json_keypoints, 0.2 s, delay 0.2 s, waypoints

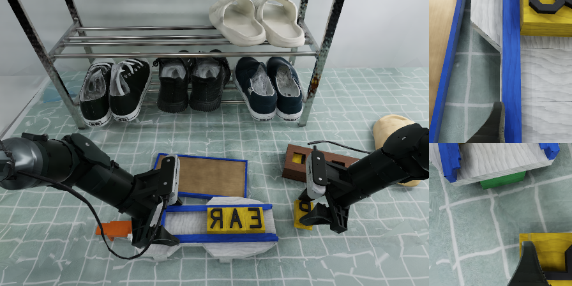R 277 -151 44, 9 48 -87, 98 -21 -2, 47. L 246 113 58, 0 -55 -83, -100 -1 0, 74. Camera 2 35 527, 69 0 -72, -1 -100 0
{"right": {"points": [266.0, -209.4, 148.3, 243.8, -144.3, 44.4, 309.5, -158.4, 43.2]}, "left": {"points": [245.2, 179.2, 158.3, 198.7, 112.3, 58.4, 292.6, 113.0, 58.3]}}

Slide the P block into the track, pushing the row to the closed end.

{"right": {"points": [265.5, -204.0, 177.1, 258.0, -144.7, 72.4, 281.8, -146.7, 72.3]}, "left": {"points": [246.5, 179.4, 158.8, 212.9, 112.2, 58.8, 283.3, 113.6, 58.9]}}
